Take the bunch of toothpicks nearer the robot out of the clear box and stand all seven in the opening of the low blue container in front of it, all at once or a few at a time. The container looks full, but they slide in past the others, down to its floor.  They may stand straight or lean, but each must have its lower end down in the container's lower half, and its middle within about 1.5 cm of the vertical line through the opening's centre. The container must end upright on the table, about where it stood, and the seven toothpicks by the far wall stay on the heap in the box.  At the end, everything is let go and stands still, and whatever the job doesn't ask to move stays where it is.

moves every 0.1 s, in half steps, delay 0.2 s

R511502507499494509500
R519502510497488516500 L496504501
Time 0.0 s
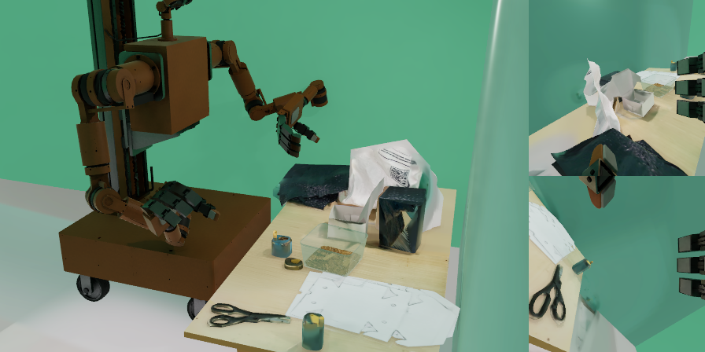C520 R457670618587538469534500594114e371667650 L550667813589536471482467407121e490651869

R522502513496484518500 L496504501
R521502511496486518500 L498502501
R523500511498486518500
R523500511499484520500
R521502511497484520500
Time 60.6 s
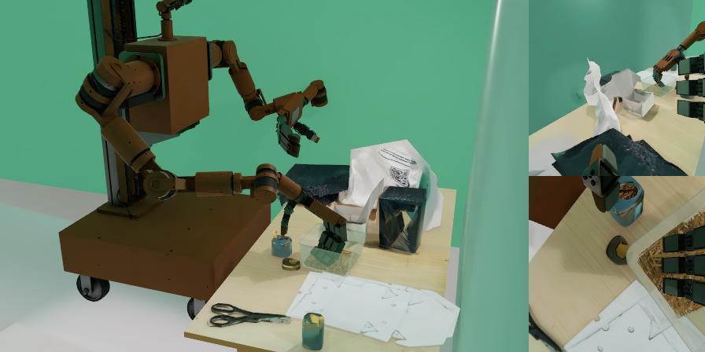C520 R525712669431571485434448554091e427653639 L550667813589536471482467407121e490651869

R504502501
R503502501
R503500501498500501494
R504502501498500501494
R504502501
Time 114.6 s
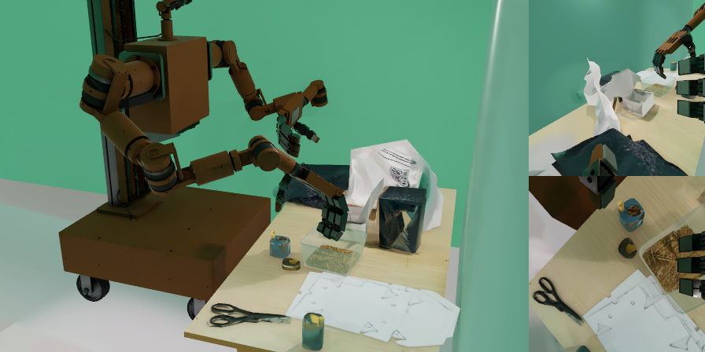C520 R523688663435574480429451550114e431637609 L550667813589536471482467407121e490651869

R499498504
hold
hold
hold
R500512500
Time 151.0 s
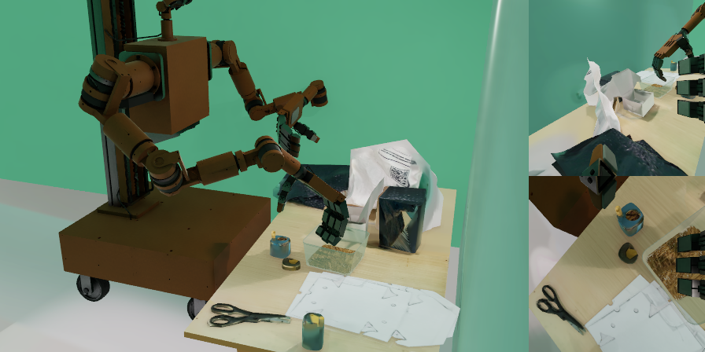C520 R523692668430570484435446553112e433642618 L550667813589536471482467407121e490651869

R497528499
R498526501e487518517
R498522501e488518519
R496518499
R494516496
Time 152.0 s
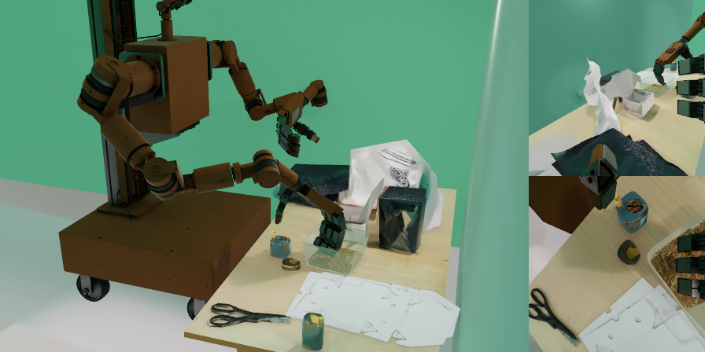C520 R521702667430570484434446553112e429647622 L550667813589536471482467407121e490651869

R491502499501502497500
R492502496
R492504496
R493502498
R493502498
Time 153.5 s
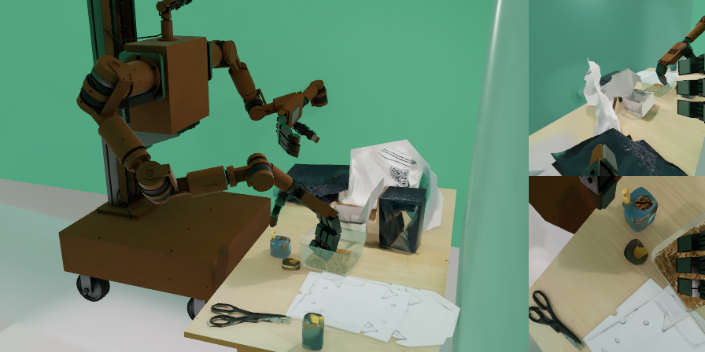C520 R517703665430570485435446553112e424648619 L550667813589536471482467407121e490651869

R495500498
R495500498
R495500498
hold
hold
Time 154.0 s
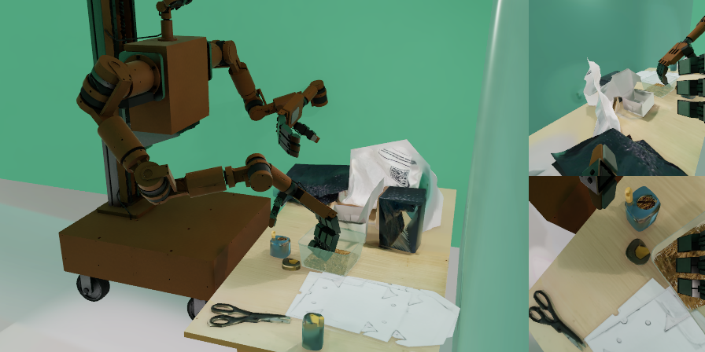C520 R516704665430570485435446553112e424649619 L550667813589536471482467407121e490651869

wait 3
R506496506
R514492510
R513482506
R508474505502498499500
R505472502
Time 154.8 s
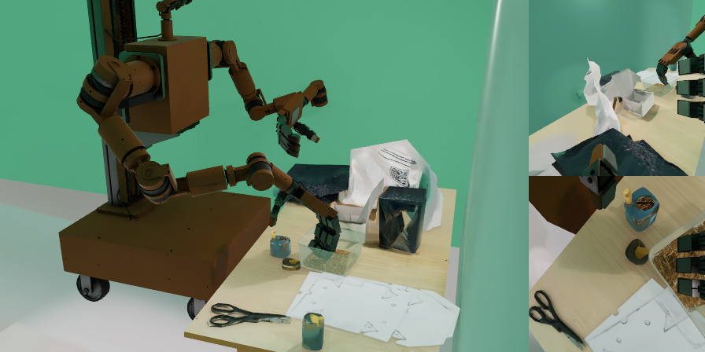C520 R517703665430569485435446553112e425648619 L550667813589536471482467407121e490651869

R505472502
R507472502
R507474502
R503474503499502498500
R502472506499506498500
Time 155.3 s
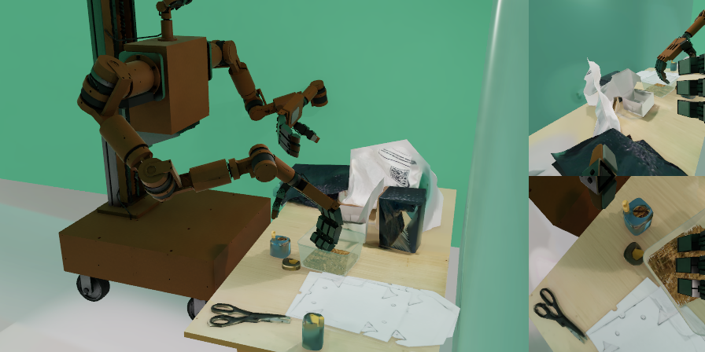C520 R519696666430570485435445553112e427646619 L550667813589536471482467407121e490651869

R501472504499508498500e504504511
R501474504498506501500e505504515
R500474506498506501500
R500472506500506500500
R501474504500506500500
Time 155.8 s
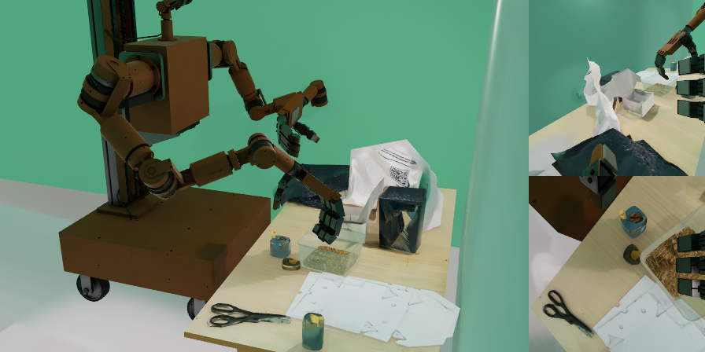C520 R519688667429570489438446556112e429646620 L550667813589536471482467407121e490651869

R495480493500508500500
R487486481500508500500
R487490475499508498500
R487492475498510501500e484510497
R486490478498510501500e485510501
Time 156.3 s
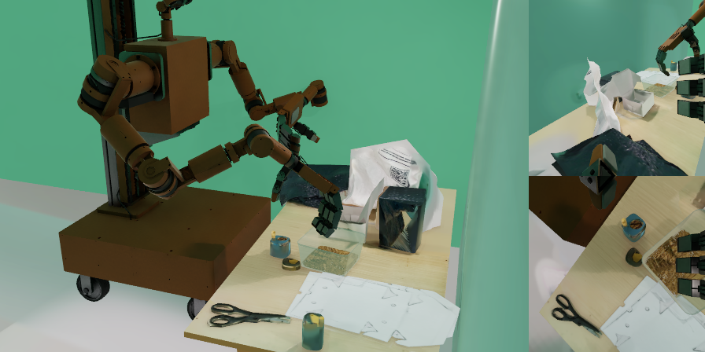C520 R518683667429570493441446560112e429645619 L550667813589536471482467407121e490651869

R488492483500506500500
R488492483500506500500
R488488483500508500500
R489490481500508500500
R489490483500508500500
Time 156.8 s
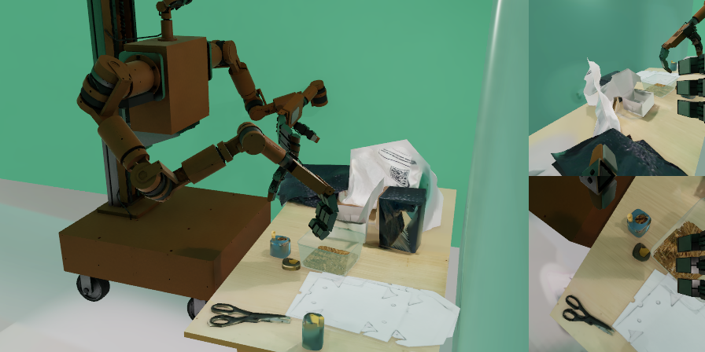C520 R514680662429570499446446564112e425647618 L550667813589536471482467407121e490651869

R490490484500508500500
R491492486
R491494488500504500500
R494494489500506500500
R494494489
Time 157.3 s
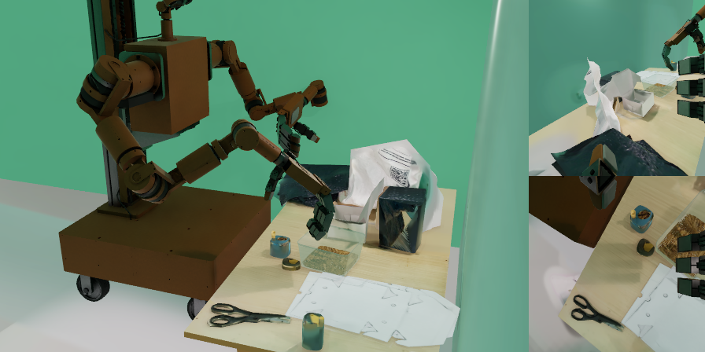C520 R512678657429570503450446568112e423647615 L550667813589536471482467407121e490651869

R494494489498504501500
R493494492
R495496493500504500500
R495496493
R495496493
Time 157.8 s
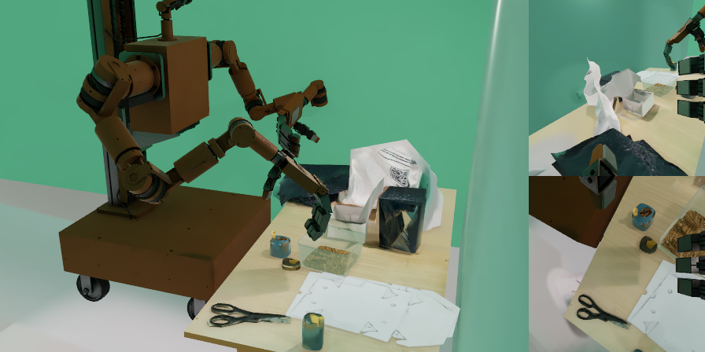C520 R510676655429570506453446570112e422647614 L550667813589536471482467407121e490651869

R496496495500502500500
R496498495
R498498494500502500500
R498498494
R497496497500502500500
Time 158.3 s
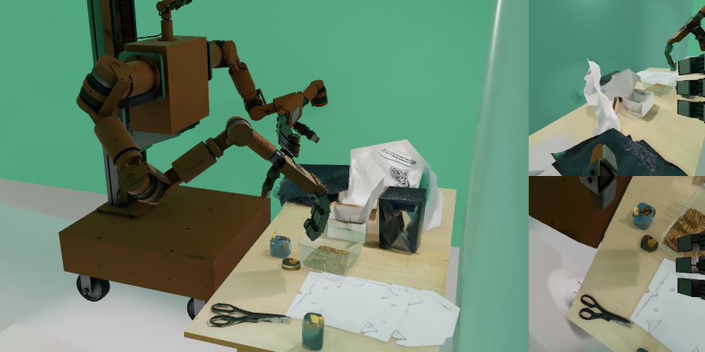C520 R509675654429570507454446570112e421647613 L550667813589536471482467407121e490651869

R497496497
R499498496499502498500
R499498496
R497498497
R499498496500502500500
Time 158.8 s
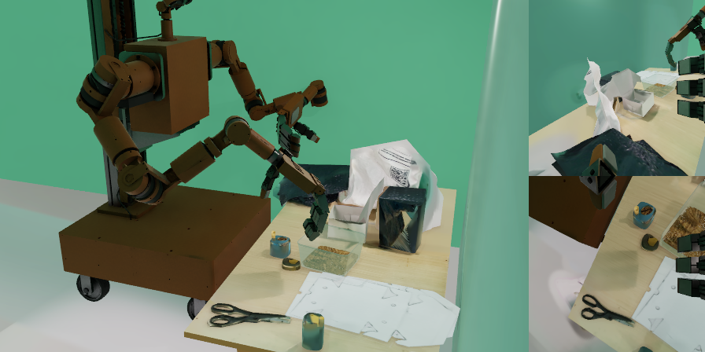C520 R508675653429570508455446571112e420647613 L550667813589536471482467407121e490651869

R499498496
R497498497
R497498497500502500500
R499498496
hold
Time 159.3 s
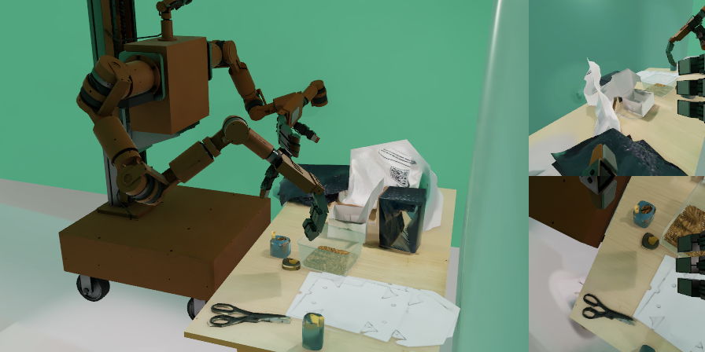C520 R508674652429570509456446572112e420647612 L550667813589536471482467407121e490651869

hold
hold
hold
hold
hold
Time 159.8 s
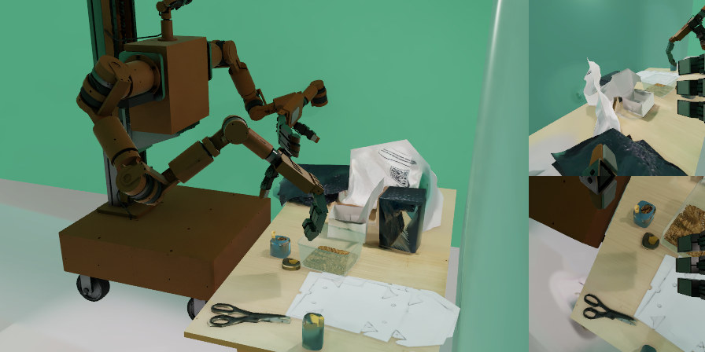C520 R508674652429570509456446572112e420647612 L550667813589536471482467407121e490651869

hold
hold
hold
hold
hold
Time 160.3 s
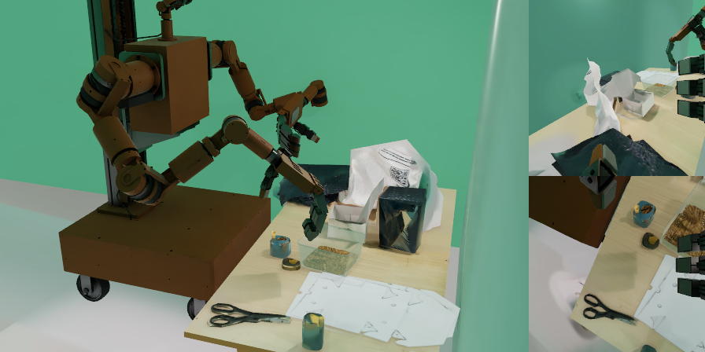C520 R508674652429570509456446572112e420647612 L550667813589536471482467407121e490651869

hold
hold
hold
hold
hold
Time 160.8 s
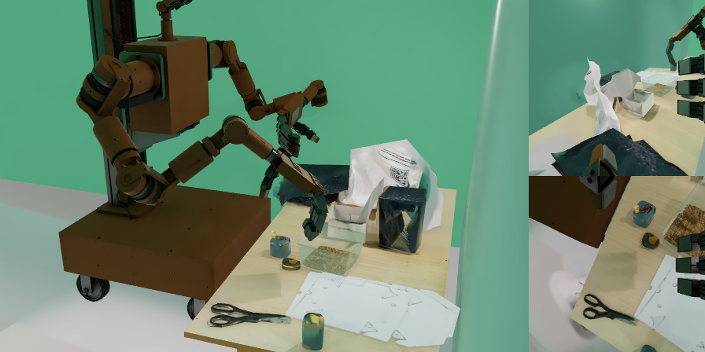C520 R508674652429570510456446572112e420647612 L550667813589536471482467407121e490651869

done
